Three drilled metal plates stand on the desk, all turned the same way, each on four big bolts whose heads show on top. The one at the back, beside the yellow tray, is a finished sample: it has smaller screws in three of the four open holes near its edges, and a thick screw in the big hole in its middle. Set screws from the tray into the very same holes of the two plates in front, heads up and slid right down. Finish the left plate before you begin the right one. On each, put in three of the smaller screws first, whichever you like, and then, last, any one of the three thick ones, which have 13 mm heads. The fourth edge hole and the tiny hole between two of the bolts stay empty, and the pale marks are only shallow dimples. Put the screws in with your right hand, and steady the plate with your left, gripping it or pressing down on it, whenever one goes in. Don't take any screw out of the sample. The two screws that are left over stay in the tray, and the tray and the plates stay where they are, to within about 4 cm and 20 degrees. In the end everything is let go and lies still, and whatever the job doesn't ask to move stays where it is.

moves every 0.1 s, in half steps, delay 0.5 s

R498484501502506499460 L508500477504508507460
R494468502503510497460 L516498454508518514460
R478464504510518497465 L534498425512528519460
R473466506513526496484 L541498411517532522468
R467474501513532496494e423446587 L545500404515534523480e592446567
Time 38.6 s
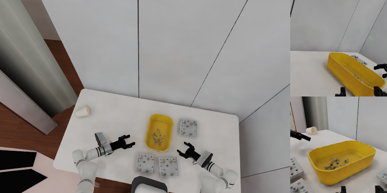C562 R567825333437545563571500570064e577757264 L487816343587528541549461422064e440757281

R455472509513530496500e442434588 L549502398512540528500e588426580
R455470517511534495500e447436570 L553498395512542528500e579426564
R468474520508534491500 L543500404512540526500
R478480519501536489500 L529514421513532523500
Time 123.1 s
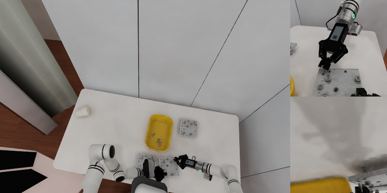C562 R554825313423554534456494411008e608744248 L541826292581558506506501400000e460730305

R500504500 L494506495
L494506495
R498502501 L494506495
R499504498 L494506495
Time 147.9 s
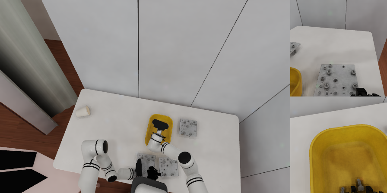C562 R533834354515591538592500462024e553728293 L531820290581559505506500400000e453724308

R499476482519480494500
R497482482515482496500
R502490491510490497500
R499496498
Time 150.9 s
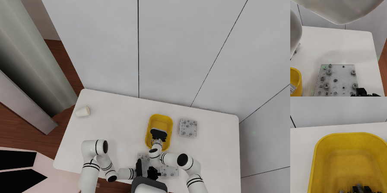C562 R535836356518579559596500472016e553731292 L531820290581559505506500400000e453724308

R498502499
R498502499
R497502497
R497502497
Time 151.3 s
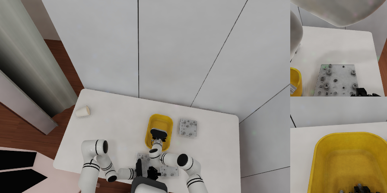C562 R535836356517578560596500472011e553731292 L531820290581559505506500400000e453724308

R497502497
hold
hold
hold
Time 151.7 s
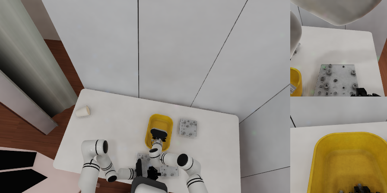C562 R535836356517579559596500472011e554730292 L531820290581559505506500400000e453724308

hold
R498480494499504504490
R497460488496508507490
R503426489492520517490
R509406487491530526490
R517416480490536530490
R526434474488538531490
R532458466485538534490
R537472462485540534490
R540484459485540534490e588474480
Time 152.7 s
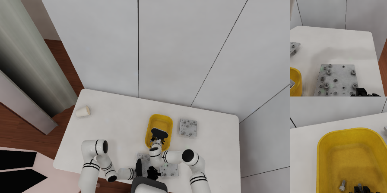C562 R530829349512585551592509463011e559723295 L531820290581559505506500400000e453724308

R538488458485538534490e588480472
R540490459485538534490
R541496457483540534490
R542502452483540534490
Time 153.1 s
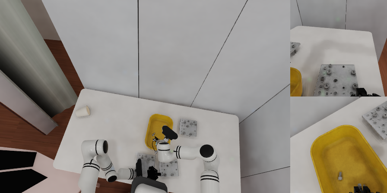C562 R531818340501592538575525439011e575713296 L531820290581559505506500400000e453724308

R542502452483540534490
R542506452483540534490 L521502502
R543508454483540534490 L540502503
R540512453483540534490 L550510500
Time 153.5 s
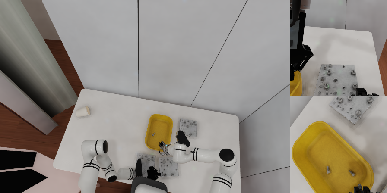C562 R535816328484595527548532418011e592711290 L531820290581559505506500400000e453724308

R539512455481540535490 L545524497
R533516457480540533490e539522420 L528528496
R533522463479544533490 L513526494
R522528469481536528490 L502520493
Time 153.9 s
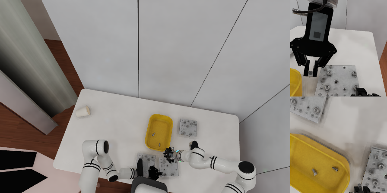C562 R539816317464591521516529406011e609713276 L534820291581559506506501400000e454725308

R515538466481532526490 L498514492
R502532479485520521490 L496510493
R499534488487516514490 L494508495
R496518495493508506490 L494506495
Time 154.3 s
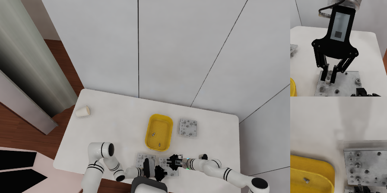C562 R543818308447582522485517403011e618717260 L541824292581559506506501400000e459727306

R503508495 L494506495
R508504498 L496506495
R510506497 L496506495
R510506497 L496506495
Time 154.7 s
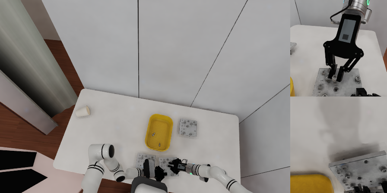C562 R544823304437574526465503406012e619729247 L541826291581558505506501400000e459730305

R510506497 L496506495
R506504498 L496506495
R506502500 L496506495
R504502501 L496506495
L496506495
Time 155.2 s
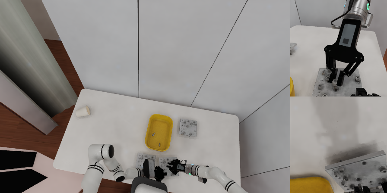C562 R543824304436573526463500407012e617731246 L541826291581558506506501400000e459730305

L494506495
L494506495
L495506497
R500502500 L495506497
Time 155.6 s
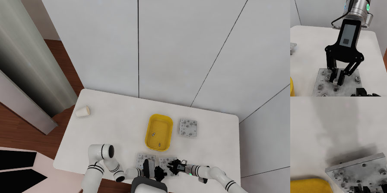C562 R544825304437573525463500407012e618731246 L541826291581558506506501400000e459730305

R499506498 L497506497
R498506499 L497506497
R498504499 L495506497
R499504498 L495506497
L495506497
L495506497
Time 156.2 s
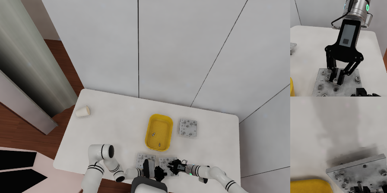C562 R544825304437573526463501407012e617731246 L541826291581558506506501400000e459730305

R498502499 L495506497
L495506497
R499502498 L495506497
R500504500 L495506497
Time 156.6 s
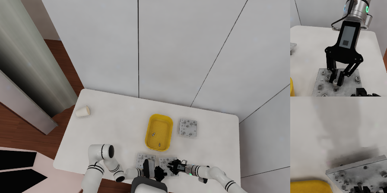C562 R544826304437573526463501407012e617732246 L541826291581558506506501400000e459730305

L495506497
R500504500 L495506497
L495506497
R499506498 L495506497
R501506498 L495506497
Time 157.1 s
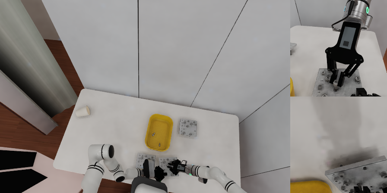C562 R544826304437573526463501407011e617732245 L541826291581558506506501400000e459730305

R502504499 L495506497
R500502500 L495506497
L495506497
L495506497
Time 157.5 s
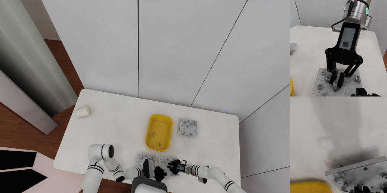C562 R544827304437573526463501407012e617733245 L541826291581558506506501400000e459730305

L495506497
L495506497
L495506497
L495506497
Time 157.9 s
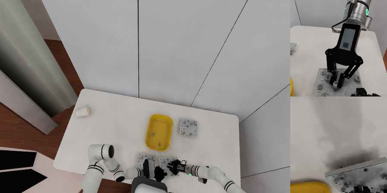C562 R544827304437573526463500407012e616733245 L541826291581558506506501400000e459730305

L495506497
L495506497
L495506497
L495506497
L495506497
R500502500 L495506497
R500504500 L495506497
R500502500500500500514 L495506497
R500500500500500500505 L495506497
L495506497
L495506497
L495506497
L495506497
L495506497
L495506497
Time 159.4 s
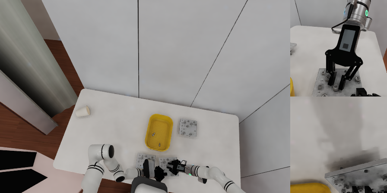C562 R544828304437573526463501407018e616733245 L541826291581558506506501400000e459730305

L495506497
R503476497 L495506497
R507452496 L495506497
R536440489 L495506497
R560436483 L495506497
R567454474 L499502498
R562468471 L502498501e490498503
R536484481 L496472501e487476514
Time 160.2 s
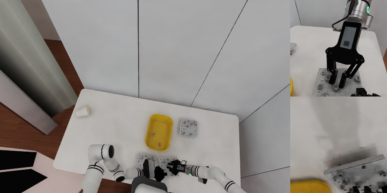C562 R544824303436573525463500407016e618731245 L541826291581558506506501400000e459730305

R514498492 L486446502
L465434510
L439440514
L420460513
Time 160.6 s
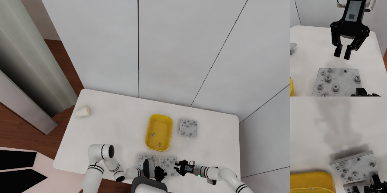C562 R554813300437573526464501407016e622721239 L541826291581558505506501400000e459729305

L417472514
L422484512e455486503
L434488511e467490501
L473488508
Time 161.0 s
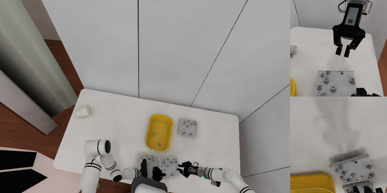C562 R557812298437573525463501407016e623719236 L535818289580560504505499400000e454723308

L497490505
L506490505
L506492505
L506492505
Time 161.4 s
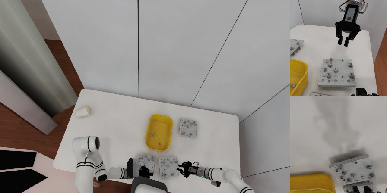C562 R557812298437573525463501407016e623719236 L517815290580560504505500400000e444718310

L506492505
L505494503
L502498501
hold
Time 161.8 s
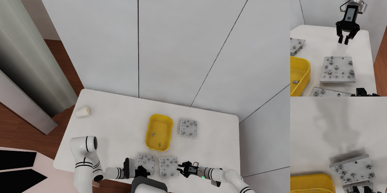C562 R557812299437573526463501407016e623719236 L515814290580560505506500400000e442718310

hold
hold
hold
hold
hold
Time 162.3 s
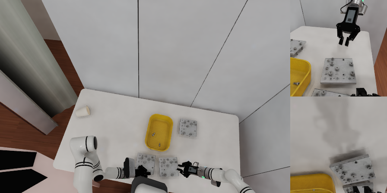C562 R557812299437573526463501407016e623719236 L515813291581559505506500400000e442717310

hold
hold
hold
hold
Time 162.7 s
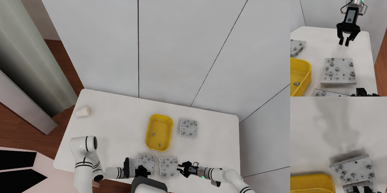C562 R557812299437573526463501407016e623719236 L515813291581559505506500400000e442717310

hold
hold
hold
hold
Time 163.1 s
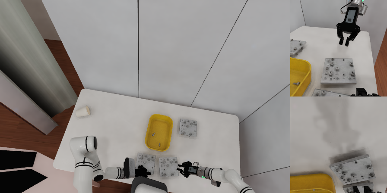C562 R557812299437573526463501407016e623719236 L515813291581559505506500400000e442717310

done
